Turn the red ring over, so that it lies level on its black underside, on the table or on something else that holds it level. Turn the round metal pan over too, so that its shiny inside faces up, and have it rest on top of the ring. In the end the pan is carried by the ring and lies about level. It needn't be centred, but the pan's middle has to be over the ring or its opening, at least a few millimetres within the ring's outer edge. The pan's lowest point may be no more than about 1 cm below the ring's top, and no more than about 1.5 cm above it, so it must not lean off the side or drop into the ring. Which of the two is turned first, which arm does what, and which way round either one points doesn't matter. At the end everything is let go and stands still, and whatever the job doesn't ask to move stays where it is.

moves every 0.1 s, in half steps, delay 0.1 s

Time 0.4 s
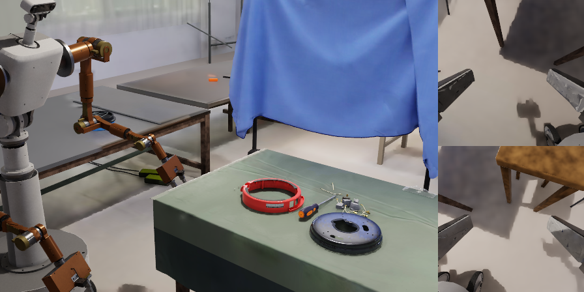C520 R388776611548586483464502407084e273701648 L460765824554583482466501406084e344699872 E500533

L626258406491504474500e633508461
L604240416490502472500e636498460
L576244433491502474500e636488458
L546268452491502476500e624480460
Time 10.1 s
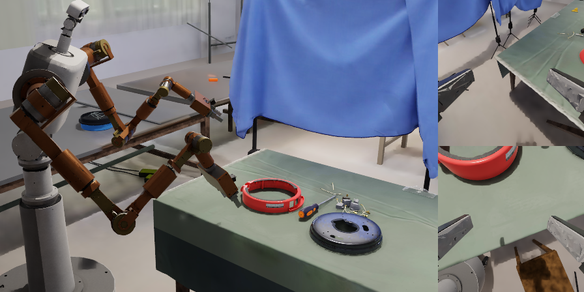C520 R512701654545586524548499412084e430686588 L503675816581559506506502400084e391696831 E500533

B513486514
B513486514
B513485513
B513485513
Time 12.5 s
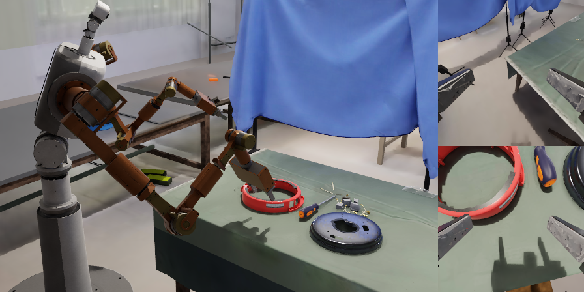C520 R541701665541586530561499420084e469686587 L506675824579559518521502402084e394696821 E500533

B513485514
B513485513
B512485514
B512485514
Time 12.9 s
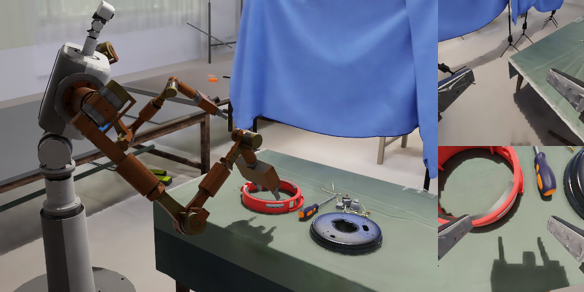C520 R546701667540586531563499422084e476686588 L507675825578559520524502403084e395696820 E500533

B512485514
B512485514
B513485514
B513485514
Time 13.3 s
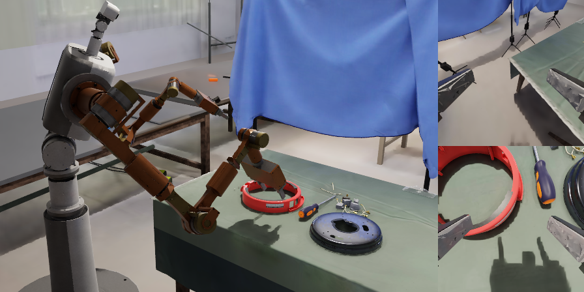C520 R550701669539586532565499424084e482686588 L507675827578559522526502404084e395696818 E500533

B513486514
B512486513
B512486513
B512485514
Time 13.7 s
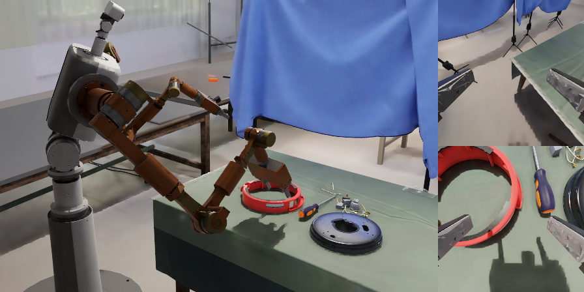C520 R555701672538586533567499425084e489686589 L508675828577559524529502404084e396696816 E500533

B512485514
B512485514
B512485514
B512485514
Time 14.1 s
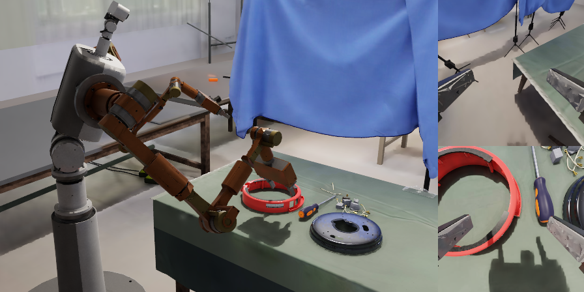C520 R559701674537586534568499427084e495686590 L508675829577559526531502405084e397696815 E500533

B513485514
B513485514
B513485513
B512485513
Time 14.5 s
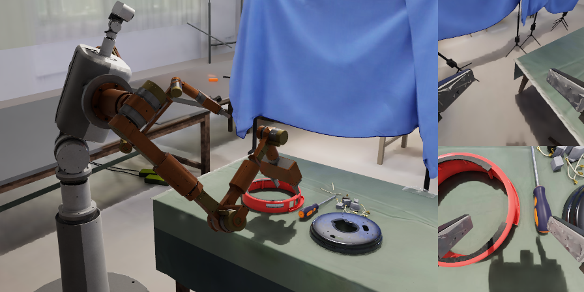C520 R563701677537586535570499429084e502686591 L508675831576559528534502406084e397696813 E500533

B512485514
B512486514
B512486514
B512486514
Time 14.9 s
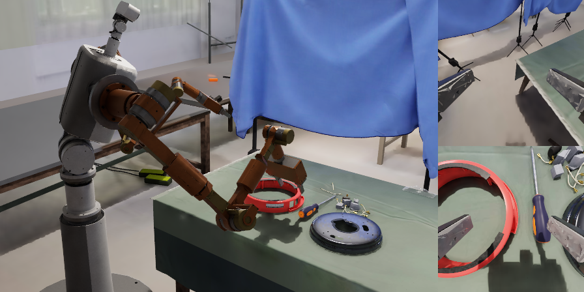C520 R568701680536586536572499431084e509686592 L509675832575559530536502407084e398696812 E500533

B512485514
B512485514
B509489510
B506492506
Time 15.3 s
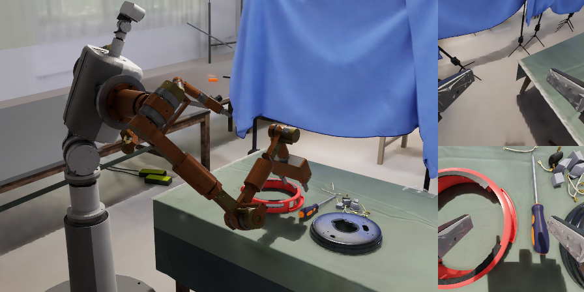C520 R572701683535586537574499433084e515686594 L509675833574559532538502408084e399696810 E500533

hold
hold
hold
E417577
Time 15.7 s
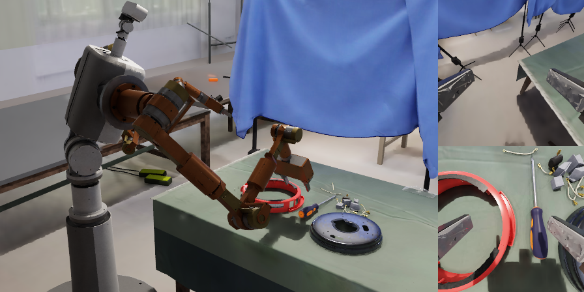C520 R573701684534586537574499433084e517686594 L509675834574559533539502408084e400696810 E498535

E417577
E463531
E494503
hold
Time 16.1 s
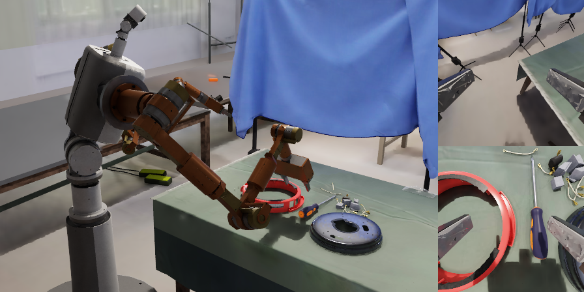C520 R573701684534586537574499433084e517686594 L509675834574559533539502408084e399696810 E484548

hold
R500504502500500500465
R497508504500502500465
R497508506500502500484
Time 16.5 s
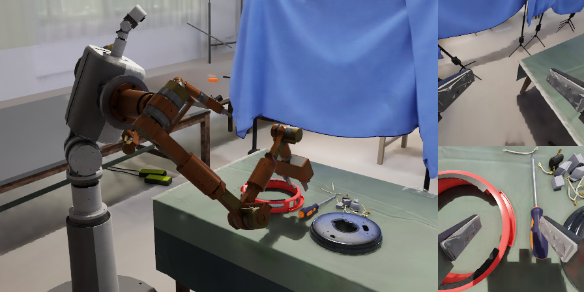C520 R573701684534586537574499433059e517686594 L509675834574559533539502408084e399696810 E483548

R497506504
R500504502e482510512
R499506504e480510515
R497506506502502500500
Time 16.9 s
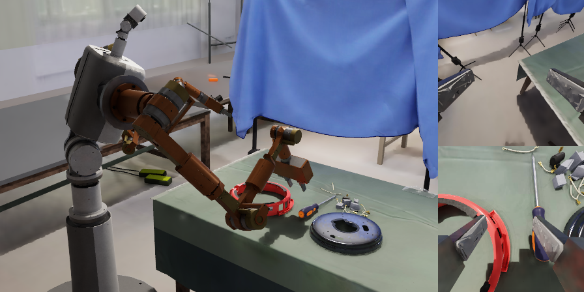C520 R573702684535586537574499432050e515687596 L509675834574559533539502408084e399696810 E483548

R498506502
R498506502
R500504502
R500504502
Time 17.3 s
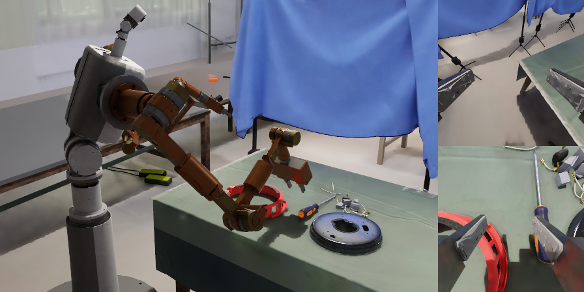C520 R572704685535586537573500432050e513688597 L509675834574559533539502408084e399696810 E483548

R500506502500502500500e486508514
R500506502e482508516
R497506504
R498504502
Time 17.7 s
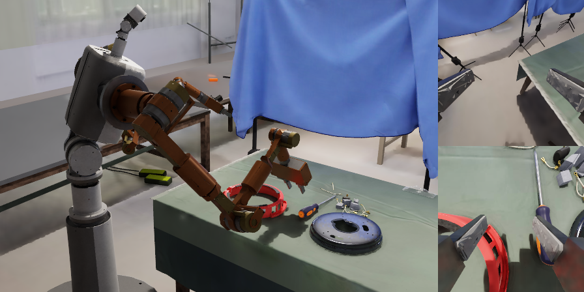C520 R572705685535586537572500431050e511689598 L509675834574559533539502408084e399696810 E483548

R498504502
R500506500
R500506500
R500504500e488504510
